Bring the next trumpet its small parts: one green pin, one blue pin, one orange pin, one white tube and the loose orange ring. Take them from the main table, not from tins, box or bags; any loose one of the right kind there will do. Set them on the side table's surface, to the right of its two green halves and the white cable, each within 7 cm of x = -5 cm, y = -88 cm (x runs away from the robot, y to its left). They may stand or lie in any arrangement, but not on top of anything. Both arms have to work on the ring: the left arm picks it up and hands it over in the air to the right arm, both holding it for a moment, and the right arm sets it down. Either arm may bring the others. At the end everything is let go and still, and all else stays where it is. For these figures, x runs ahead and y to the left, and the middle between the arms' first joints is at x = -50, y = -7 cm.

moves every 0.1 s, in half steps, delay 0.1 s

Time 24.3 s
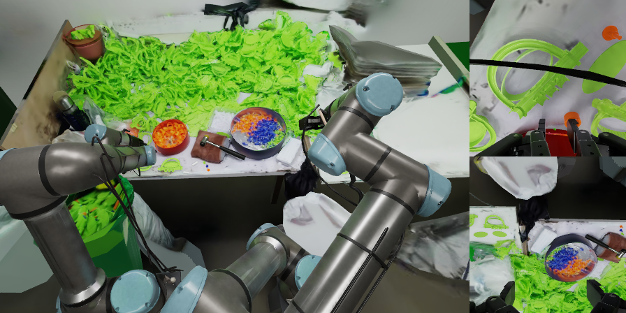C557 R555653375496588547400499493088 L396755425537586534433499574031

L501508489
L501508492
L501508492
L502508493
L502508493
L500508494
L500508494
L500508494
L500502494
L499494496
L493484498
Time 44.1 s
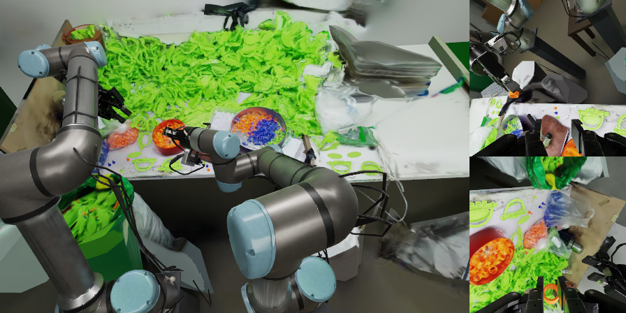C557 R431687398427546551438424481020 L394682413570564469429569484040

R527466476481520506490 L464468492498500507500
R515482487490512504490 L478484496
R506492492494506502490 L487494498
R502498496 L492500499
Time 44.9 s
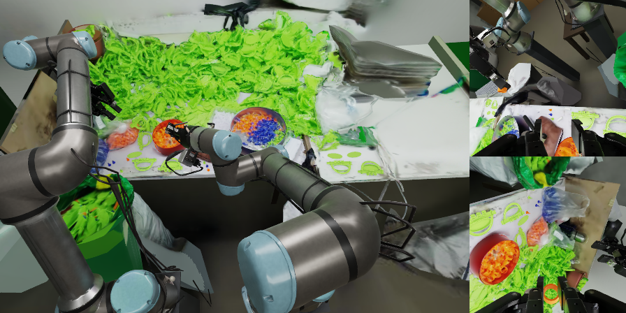C557 R435681395432549554440420496020 L388677412567567468427566483040

hold
R507502507
R522508528496506501490
R549518558489514502490
R585532596481524506490
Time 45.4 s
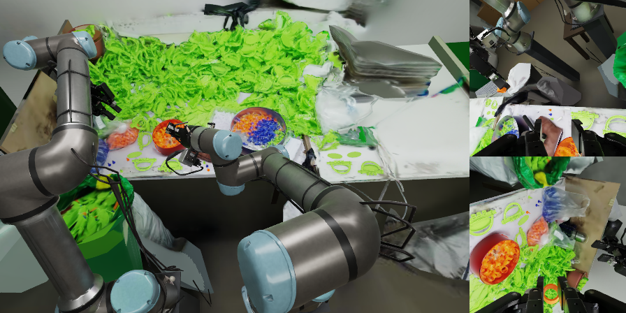C557 R436682396432549554440420497020 L388677412567567468427566483040

R626542634473536508490
R672556668465546512490
R646546638471540510490
R685554655465546515490
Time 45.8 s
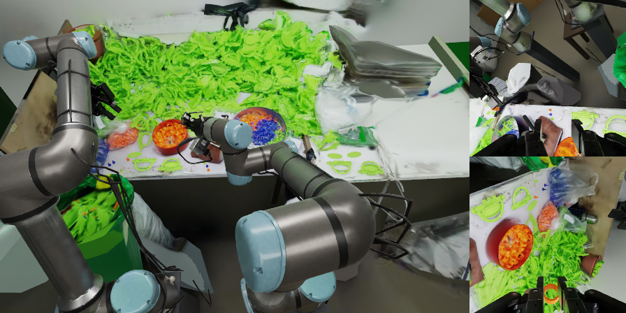C557 R449686410438553558443419513020 L388677412567567468427566483040

R726562666461556519490
R690552634468546518490
R743562645462556523490
R686546605472542517490
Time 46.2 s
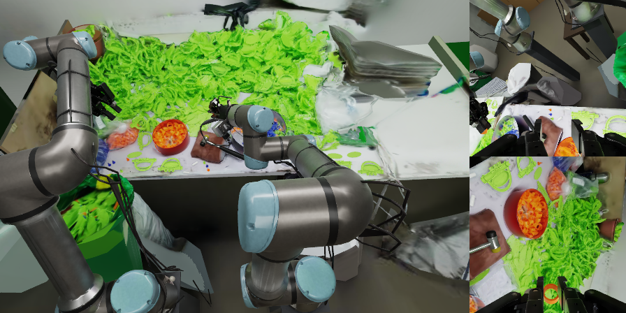C557 R472693428446558561453419535020 L388678412568567468427566483040

R746560616466554525490
R693546586473542518490
R765560594467556526490
R707546568475544523490
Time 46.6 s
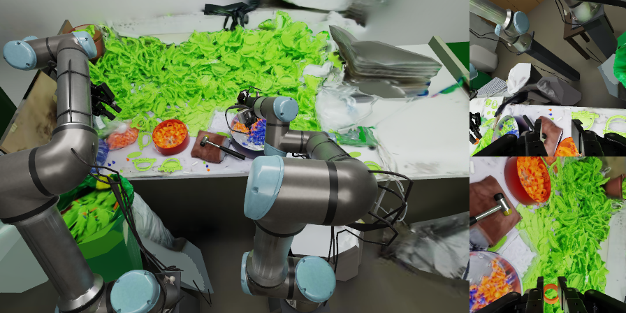C557 R498699442454562563469422554020 L388677412568567468427566483040

R782560571468558531490
R721546550476546524490
R795560544470562535490
R729546530477548528490
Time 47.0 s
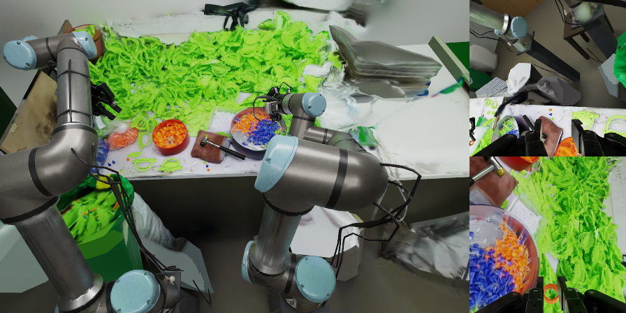C557 R527706450461565565490427568020 L388677412567567468427566483040

R804560515472562538490
R736546508478548530490
R807560485476564540490
R736546483482550532490
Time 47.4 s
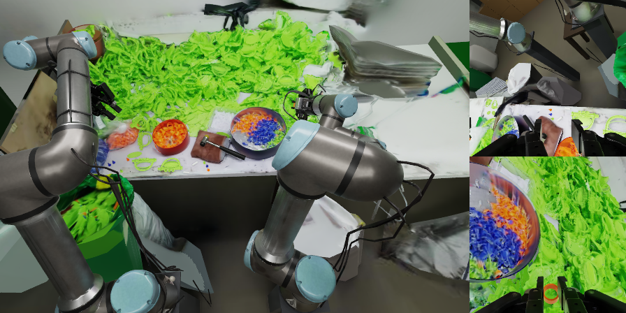C557 R559712453467568566516435574020 L388677412567567468427566483040

R803558456480564541490
R732544461485550532490
R792556429482564543490
R723542439487548533490
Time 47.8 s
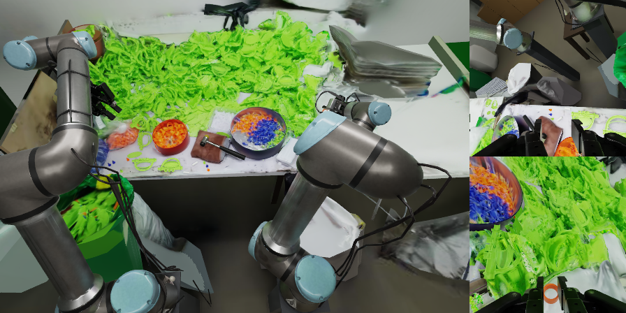C557 R591718450473568568543446572020 L388677412567567468427566483040

R778552404485562543490
R712540422489548533490
R756550386489560542490
R696538407494546532490
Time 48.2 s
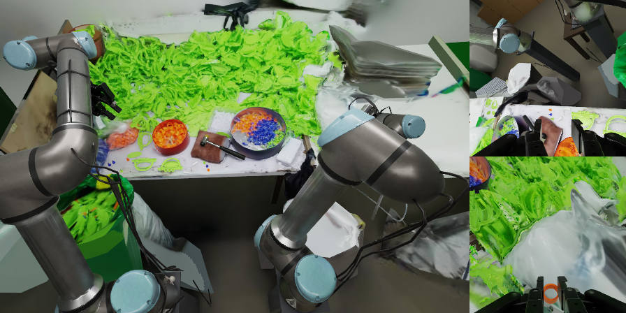C557 R621724440478569569566458563020 L388677412567567468427566483040

R733546371495556539490
R676534398497542530490
R705540364495552537490
R721544337496558541490
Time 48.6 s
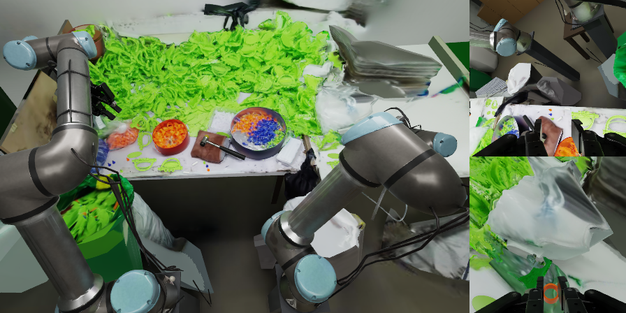C557 R647729427483568571583471548020 L388677412567567468427566483040

R678536364498548534490
R682538347499552535490
R670536342502550536490
R660536340504548534490
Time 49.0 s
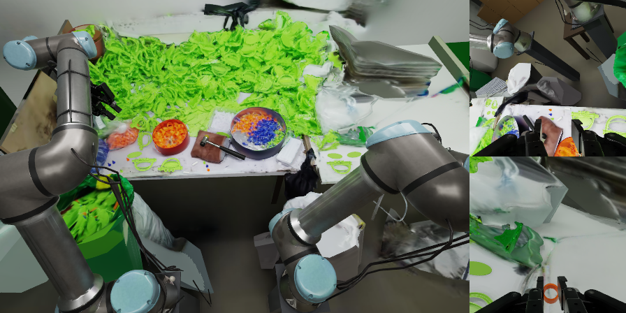C557 R670734410488567574595485529020 L388677412567567468427566483040

R638532354502544530490
R605524386503534524490
R567516425502522514490
R540510454502512509490
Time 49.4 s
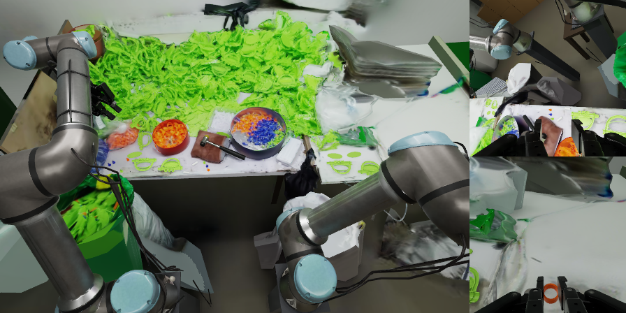C557 R687738393494565576599497511020 L388677412567567468427566483040

R521504476501506504490
R511502488
R506502495
R503500497
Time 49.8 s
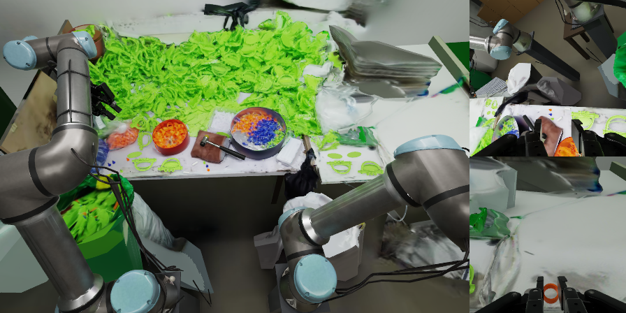C557 R690738389495564576600500507020 L388677412567567468427566483040

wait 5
R500520516
R501564547
R497606578
R493618586
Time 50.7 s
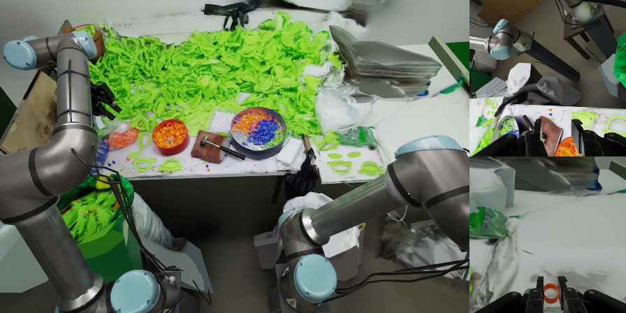C557 R691741390495564577600500507020 L388677412567567468427566483040

R491596569
R493564546
R496536525
R498518513
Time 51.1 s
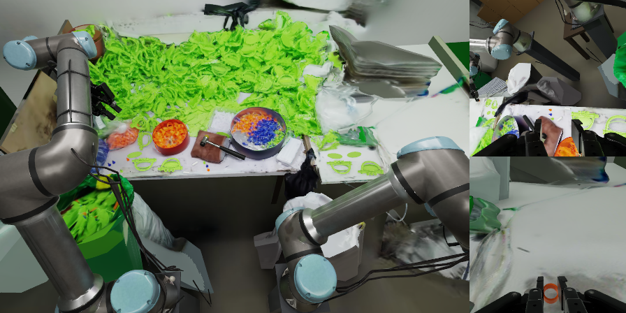C557 R690753399495564577600500507020 L388677412567567468427566483040

R500508506
R500504503
hold
hold
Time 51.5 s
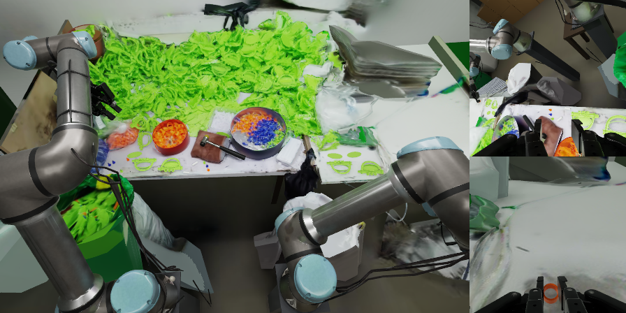C557 R690754400495564577600500507020 L388677412567567468427566483040

hold
R499500499
R499502499
R499504499
R500506500
R500508500
R500510500
R500510500
R500508500
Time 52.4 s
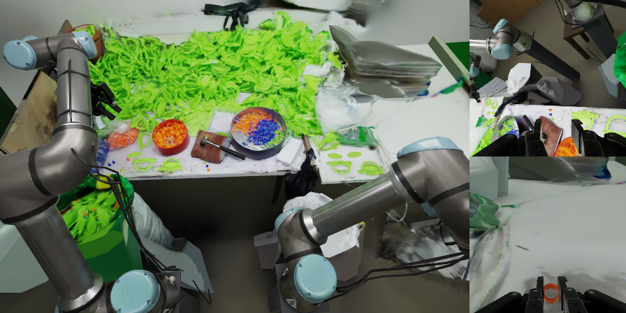C557 R690755400495564576600500507020 L388677412567567468427566483040

R500508500
R500508500
R500508500
R500508500
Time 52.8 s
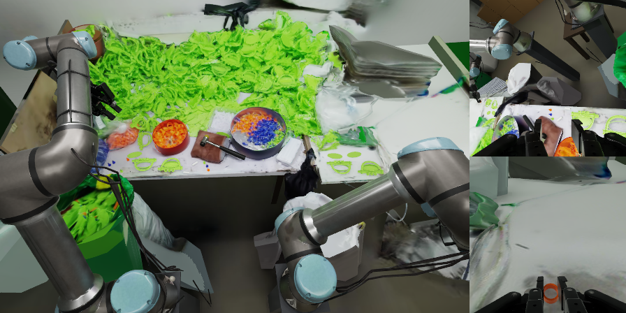C557 R690756400495564576600500507020 L388677412567567468427566483040

R500500500
hold
R499498499
R499496499
R499494499
R500492500
